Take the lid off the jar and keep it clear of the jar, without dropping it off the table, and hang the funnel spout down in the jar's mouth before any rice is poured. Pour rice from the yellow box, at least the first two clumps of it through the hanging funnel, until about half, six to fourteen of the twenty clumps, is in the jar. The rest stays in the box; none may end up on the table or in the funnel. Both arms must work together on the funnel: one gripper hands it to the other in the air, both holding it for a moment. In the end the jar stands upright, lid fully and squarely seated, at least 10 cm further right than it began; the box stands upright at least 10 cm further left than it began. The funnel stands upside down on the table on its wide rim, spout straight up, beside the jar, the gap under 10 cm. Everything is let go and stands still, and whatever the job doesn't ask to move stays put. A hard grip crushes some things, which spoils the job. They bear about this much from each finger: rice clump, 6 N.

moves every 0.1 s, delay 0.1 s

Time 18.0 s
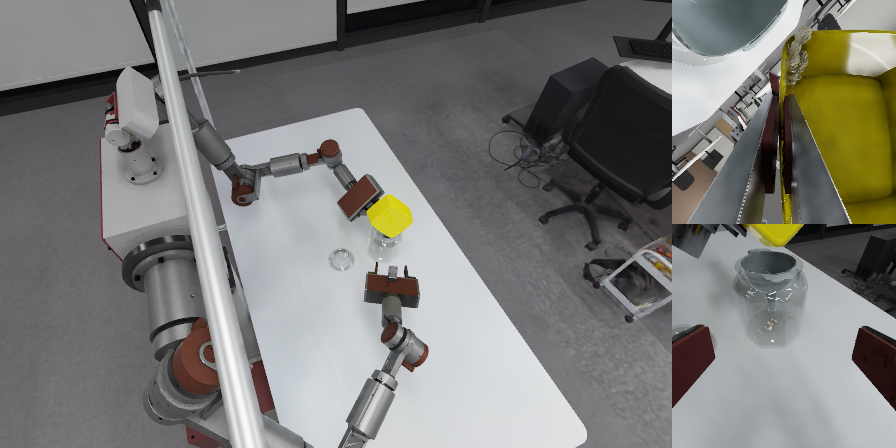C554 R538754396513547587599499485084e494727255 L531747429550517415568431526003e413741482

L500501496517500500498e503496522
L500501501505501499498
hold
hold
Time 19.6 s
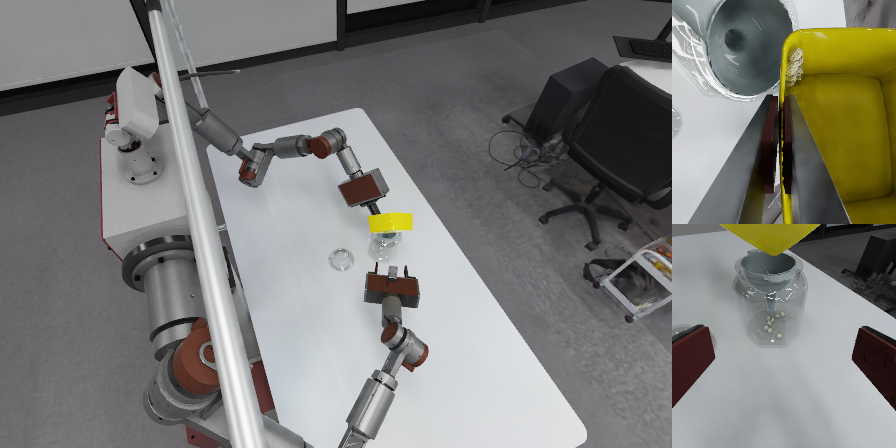C554 R538754396513547587599500485084e494727255 L532745436546573449569434469003e427727499

L495507562529509500498
R501498502498503502500 L490511562525507499498
R502496504497506503500 L486515560521506498498
R501492509494511504500 L481520558518506497498
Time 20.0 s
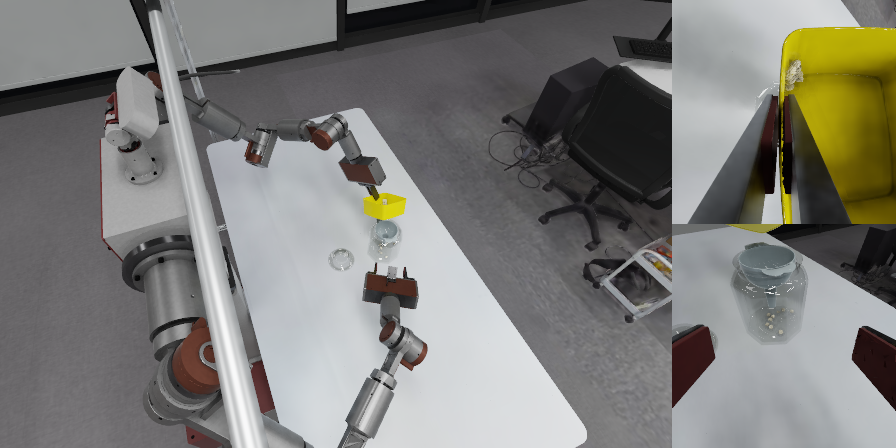C554 R537756396515549586598503482084e495728257 L529748463544587478562453437003e430718513

R503487513491517505500 L478522556516505496498e468513526
R505483518490522505500e507509549 L476524555515504497498e465514524
R505482521490525506500e507510567 L475525554514504498498
R504482524491527505500 L476523555515504498498
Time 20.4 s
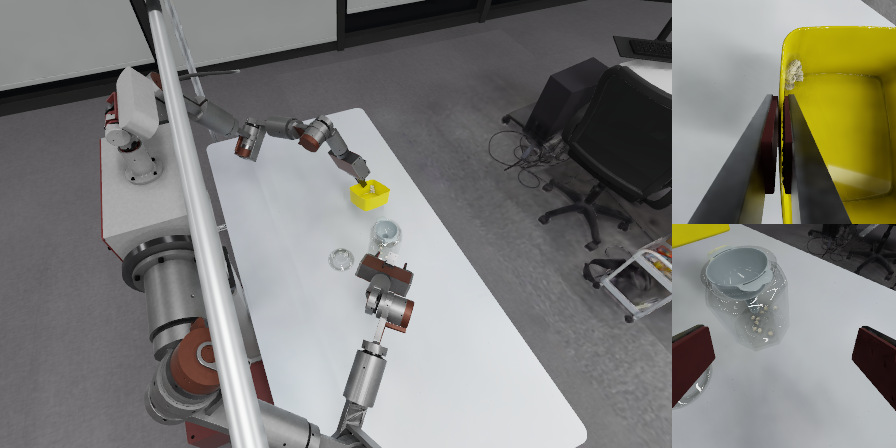C554 R539751401532563571588508452084e498729272 L520758487547588496554468422003e417721526

R503485525491528504500 L476523555515504499498
R503490531492528503500 L476524555515504499498
R504495534493528502500 L477524555515504499498e463506517
R503498532495524501500e478493578 L479531549510502500498e464508512
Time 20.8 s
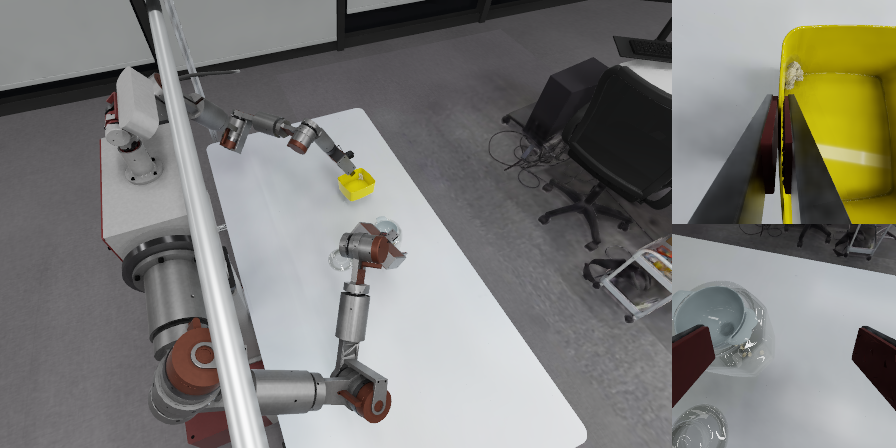C554 R542746412554573542557505418084e499728306 L510767511550586513547486413003e402722537

R501500529496521500500e473493567 L482539541504500500498
R500501520498515499500 L489529524
R499499515499508499500 L495518507
R501500506499504500500 L499511500
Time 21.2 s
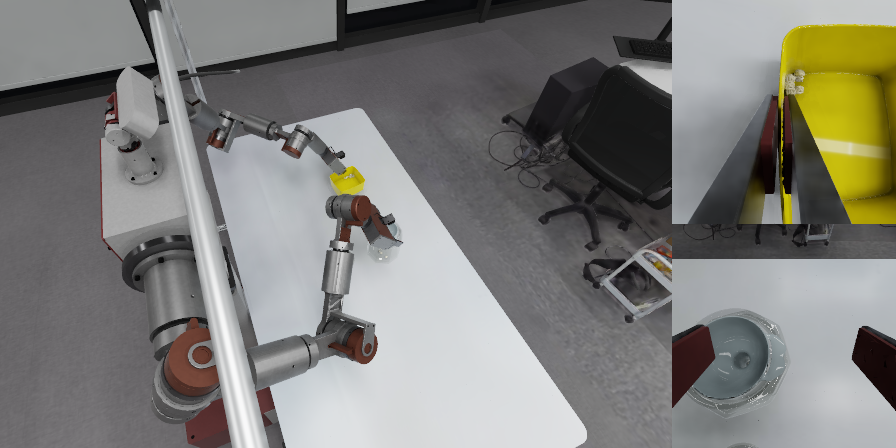C554 R543747422563575522533500406084e492725331 L504780526550585518546492412003e390724541

R500500502 L500508500
Re495503502 L500504500
Re495503502
hold
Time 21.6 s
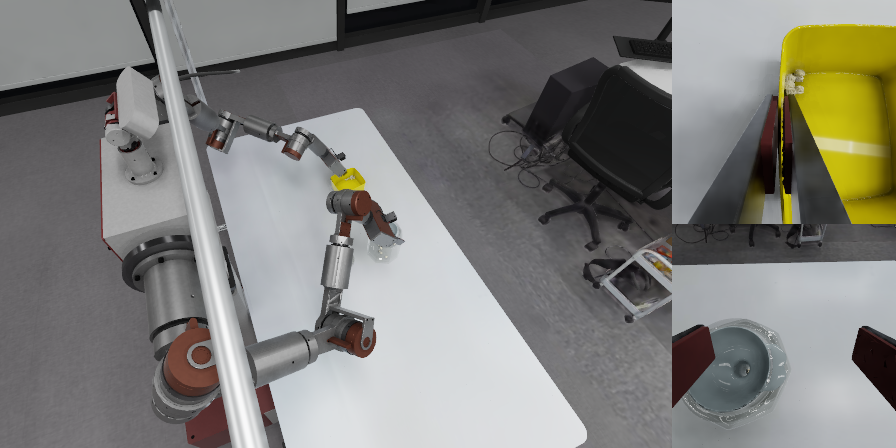C554 R544746423564574520531500405084e491723334 L504782525551584518546491411003e390725541

hold
hold
hold
R500503500500500500460 L500500500500500500528
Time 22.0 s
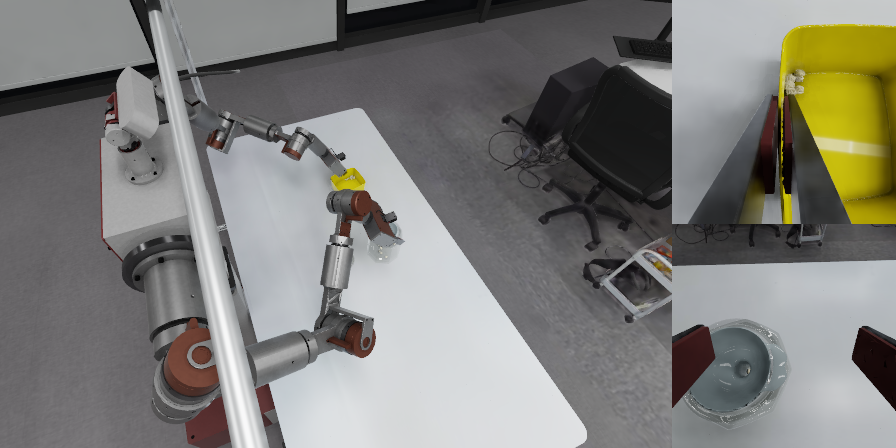C554 R544746423564574520531500405084e491724334 L504782525551584518546491411003e390725541

R499506501500500500460 L500500500500500501528
R499511501500500500477 L500500500500500500513
R500515501500500500493
R499519501 L500492500
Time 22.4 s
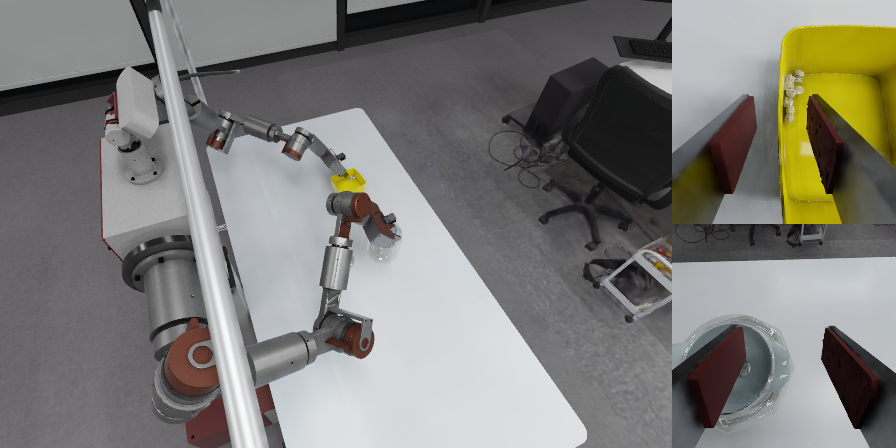C554 R544749424564574521531500405045e490725334 L504782525550584518546492411030e390724541

R498522501 L500484500
R499520501500499500500 L501470498499499500500
R499517502 L503457495498499499500
R499513501 L509458482491496495520
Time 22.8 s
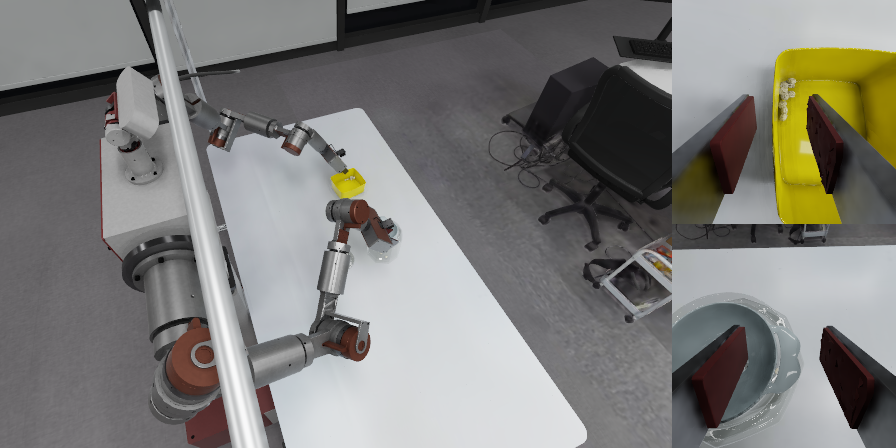C554 R543757425563574521532500405043e487728332 L504773524550585517546491412030e392723541

R499508500 L513464471485492493520
R500504500500500500465 L514468466483491493505
R500501500500500500466 L515471463482491492500
R500500500500500500485 L516472463481492493500e511516476
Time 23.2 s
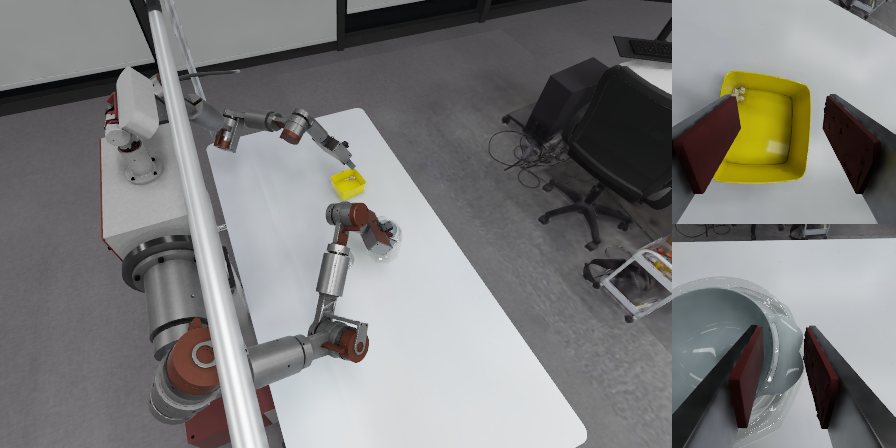C554 R543760425563574521532500405022e486729332 L510758512557582506554467423050e396724538

R500500500500500500489 L516471463480492494500
R500500500500500500489 L515471462479492495500
R500500500500500500489 L515471462480492496500
R500492500 L516470463480492496500
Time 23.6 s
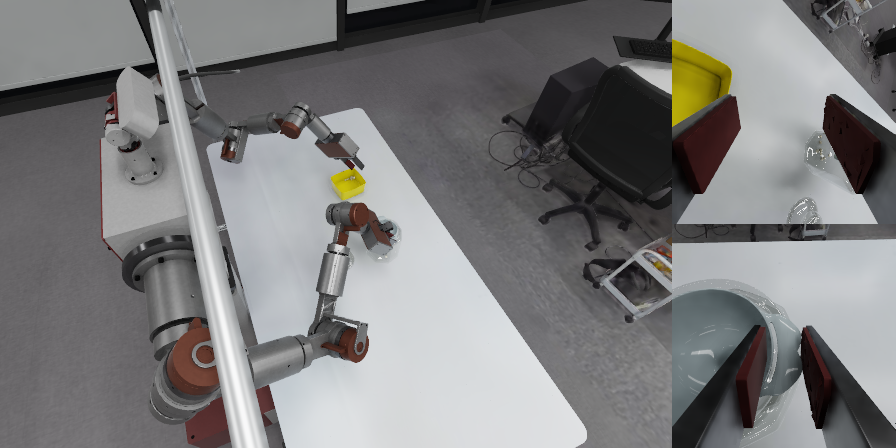C554 R543760425564574521532500405020e487729332 L516745496564576489559442444050e402729528

R500484500 L516470462479493496500
R500469500 L515471462479494498500
R500455500 L515470462479494499500
R500448502506502501490 L516470463478494499500e520507462
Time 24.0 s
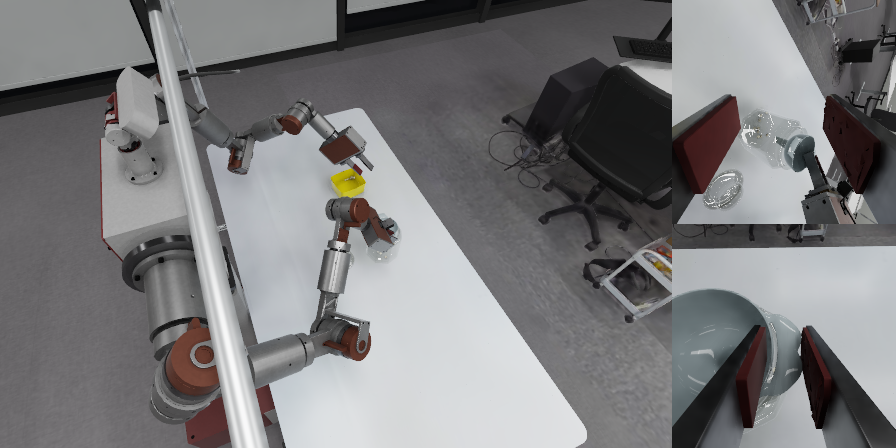C554 R542752424563575520531499405020e488727333 L523732479569567473561426473050e409733516

R499446504512505502490 L515470462478495500500e520506460
R497467506521509506490e489507502 L513473465480496501500
R496487508528512510490e478522493 L513475469482497501500
R496499507529513513490 L509483479488498500500
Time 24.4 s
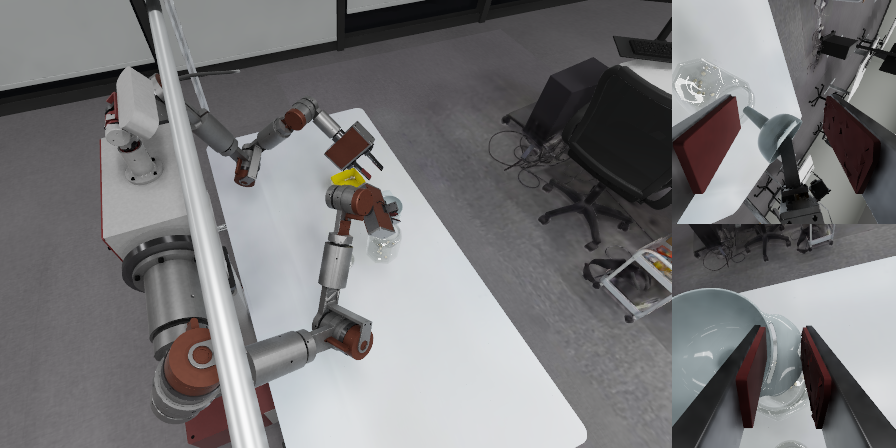C554 R542733427562572533521526406020e488725335 L529720464571557459563422502050e417734502

R496501508529512513490 L505488486493499500500
R495501508529512515490 L502495493496499501500
R495502507528511517490 L501499498
R495501507527510518490e480517487
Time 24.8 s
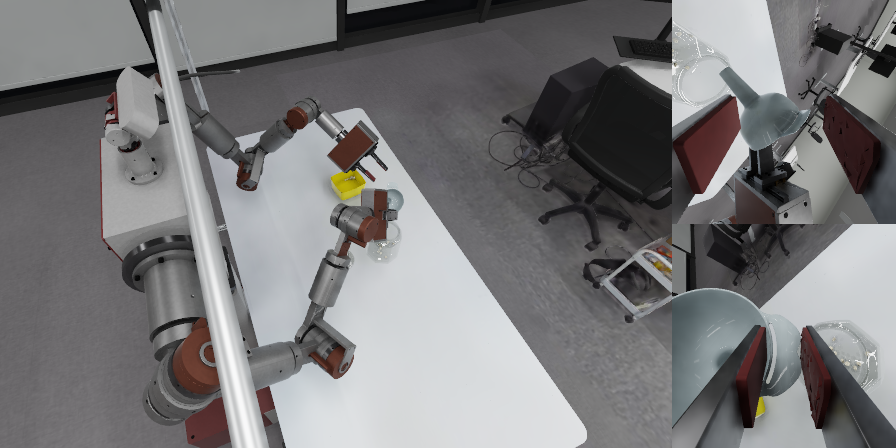C554 R540732431555564553494567426020e477735331 L531716458572553455563423511050e419734497

R495501507527510519490e481515487 Le499498508
R496500507526509520490 Le499498510
R496500507526508522490
R496500507523506521490
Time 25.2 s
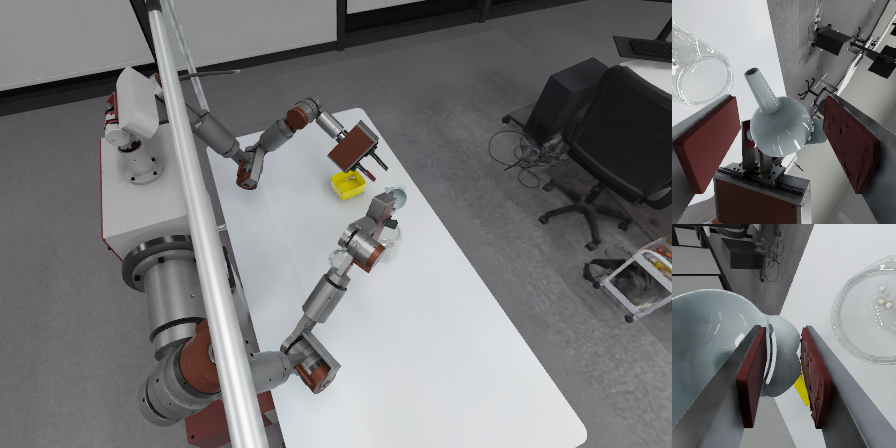C554 R538732434546553571462584462020e467741327 L531716459572553455563424512050e419734499

R496501506520505520490e488507494
R497501504514503515490e497505492
R499501502508501509490
R500500501504501505490
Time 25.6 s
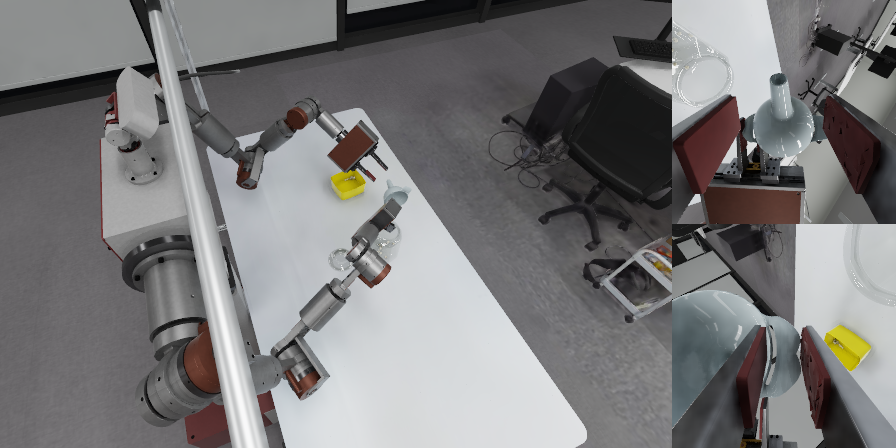C554 R536731437538544581439578486019e461744325 L531716459572553455563424512050e419734499

hold
hold
hold
L503502498
L506504496
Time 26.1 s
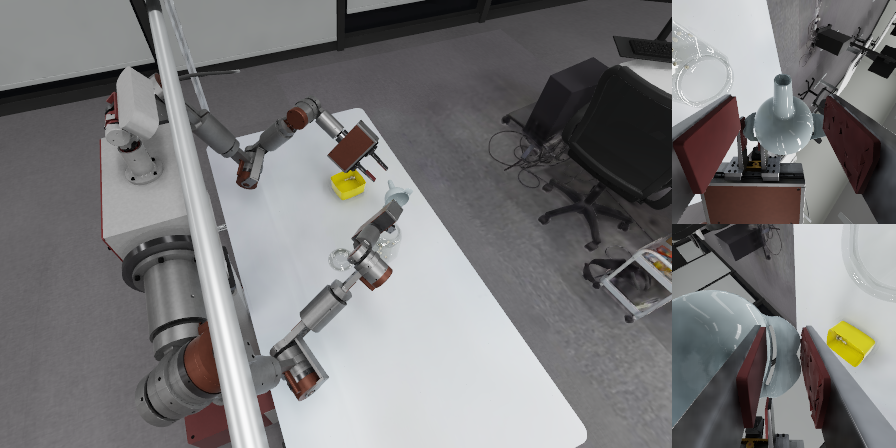C554 R537732437538543582437577488019e461744325 L531716459572553455564424512050e419734499

L511508492
L516511488
L517512487499500499500
L517512487e504498498
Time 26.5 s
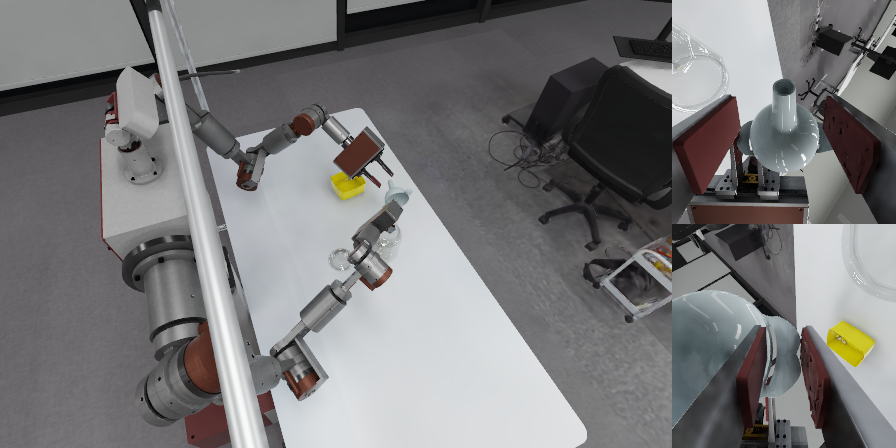C554 R537732437538543582437577488019e461744325 L537720455572553455563424512050e421734497

L513509491e504496503
L508505494
L504502497500500500460
L501501500500500500460
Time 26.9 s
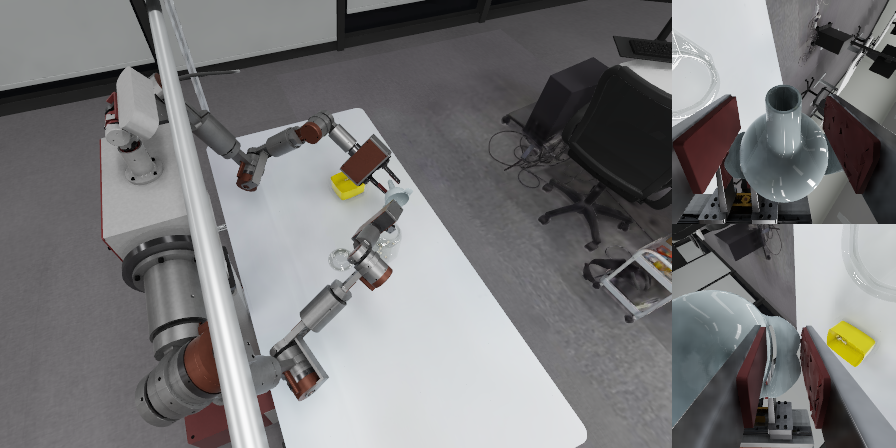C554 R537732437538543582437577488019e461744325 L541723451572552454563423512040e422733496

L500500500500500500478
L500500500500500500487
L500500500500501500487
L500500500500501500487
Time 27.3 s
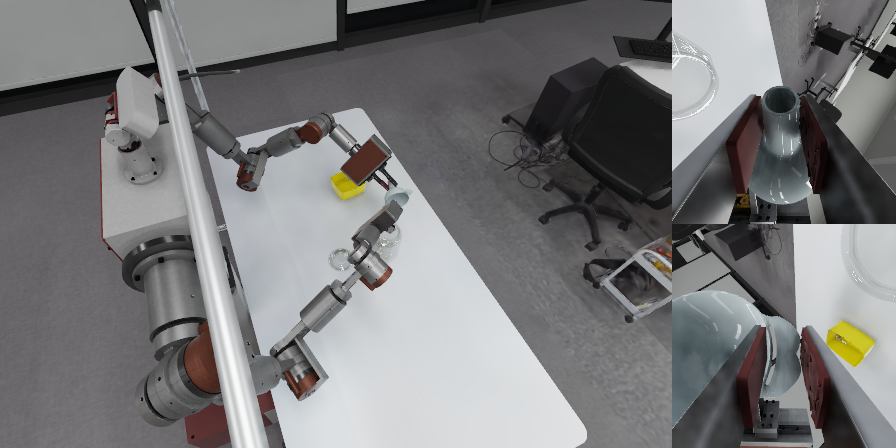C554 R537732437538543582437577488019e461744325 L541723451572552454563423512021e422733496

hold
hold
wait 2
R499500500500500500523
R499499500500500500523
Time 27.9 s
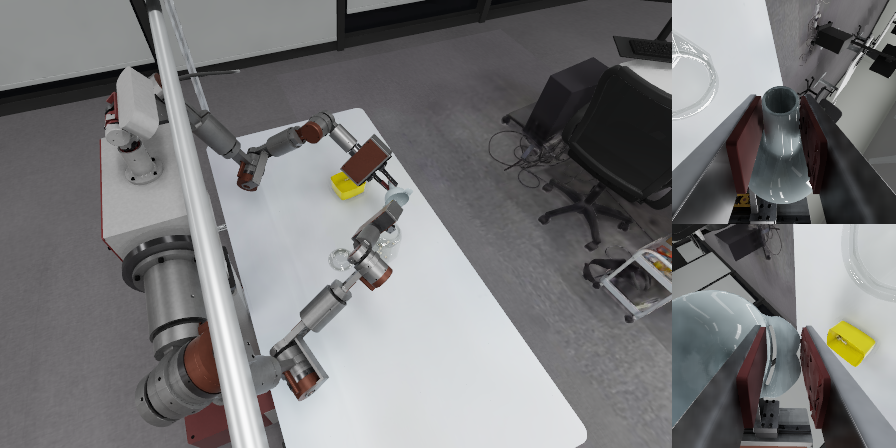C554 R537732437538543582437577489026e461744325 L542723451572552454563423512021e422733496

R500500501500500500510
hold
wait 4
R501500493 L498501508
R503499486 L497500516
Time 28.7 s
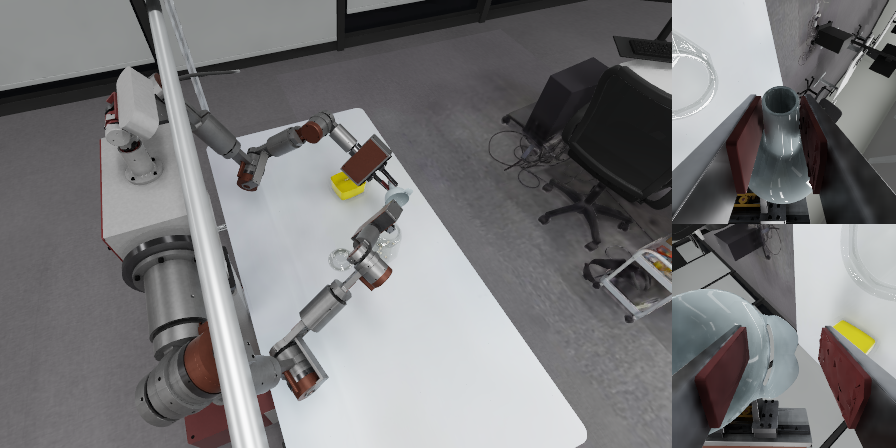C554 R537732437538543582437577489042e461744324 L541724451572552453563424512021e422733497

R506502480495497493500 L494503526507503497490
R507505476491495487500e520503473 L491506532513506493490
R508507485486492482540e527499478 L491509521521509489490
R507508496481489477540 L491511508528513486490
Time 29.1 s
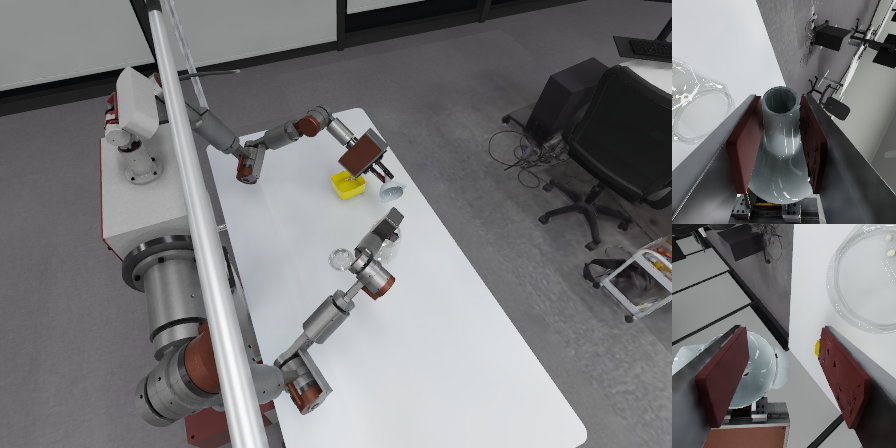C554 R538734428539546580448582477052e465745317 L539725462573553457557418496021e418732506

R506507499480488477523 L491512504530514487490
R507508499480487477500 L492512505530514487490
R507508499480487478500 L492511504530515488490
R507507499480486479500 L492512505530514489490
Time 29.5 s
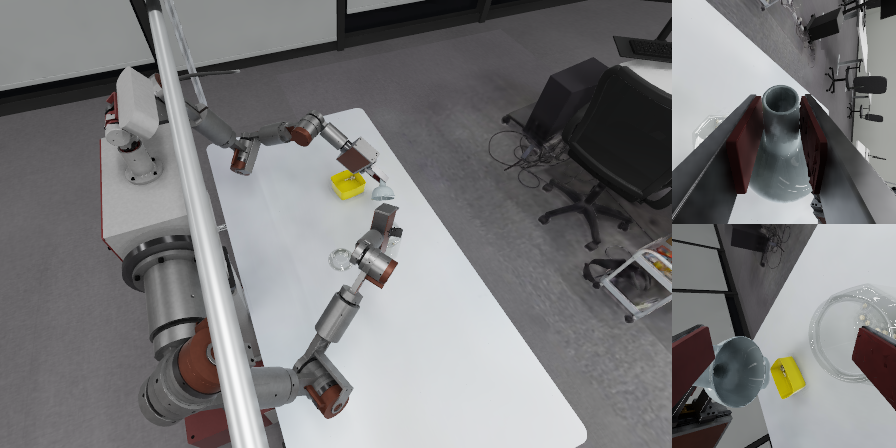C554 R540737428542556572486582445084e478741313 L536730464576555465533421448021e413731516

R507507499479485479500 L492511504530514489490e492495517
R507508499479485480500 L492511504530515490490e493494516
R507507500479484481500 L492512504530515491490
R506507500479483481500e520483505 L492511504531515491490
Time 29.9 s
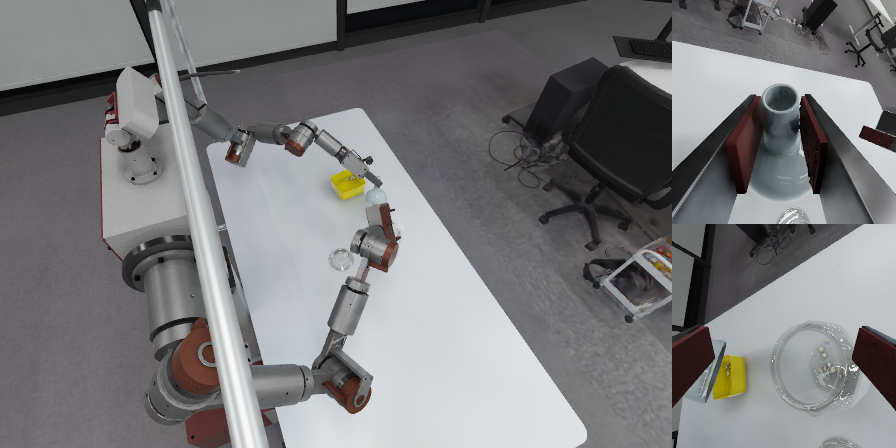C554 R543741428544564563525558423084e490734312 L532735466578557473505452413021e410728524

R506507499479483482500e517484507 L493509504529514492490
R506508500479483484500 L493509504526512494490e496499505
R506506500481483486500 L495507503519509496490e496506496
R505505500483485488500 L497505501511506497490
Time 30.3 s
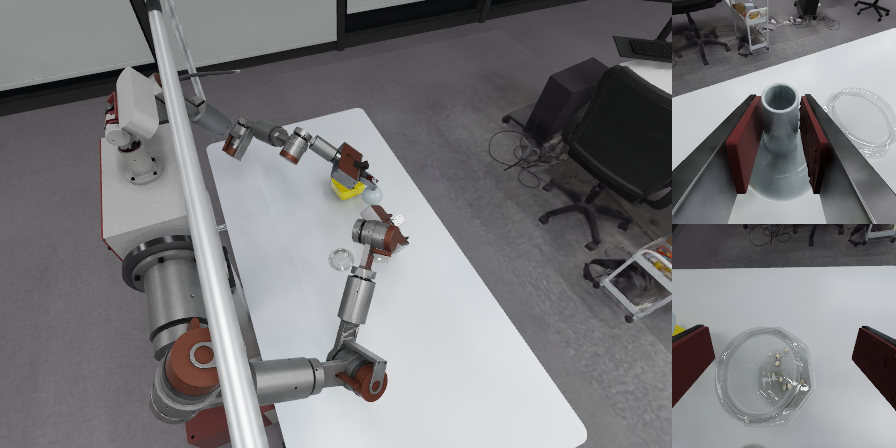C554 R546745427547571553558521421084e499727314 L529738468580558481482493402021e409725529

R504504500487490491500e501495510 L498502500505503499490
R503502500492493495500e494502510 Le498509490
R500501501497497498500 Le497510489
hold
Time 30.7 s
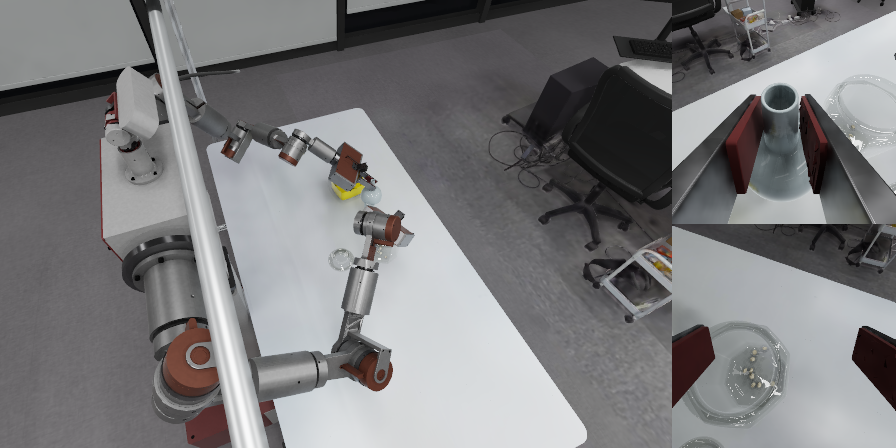C554 R548746427548574547570500429084e501723317 L529739467580558482478501403021e408727527

hold
hold
R500503500500500500460
R500506500500500500460
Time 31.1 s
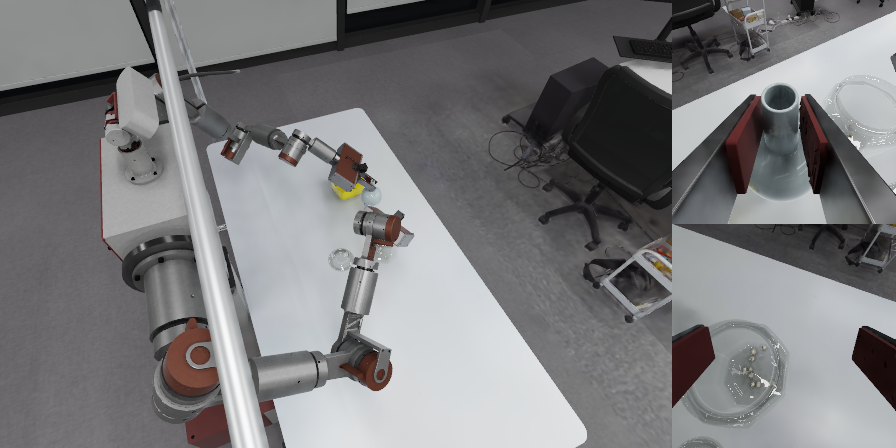C554 R548746427548574547570500429074e501724317 L529739467580558482478500403021e408728526

R499511501500500500470
R499515501500500500486e486512502 Le497509489
R498520501500499500494e483515502 Le497511488
R497523502
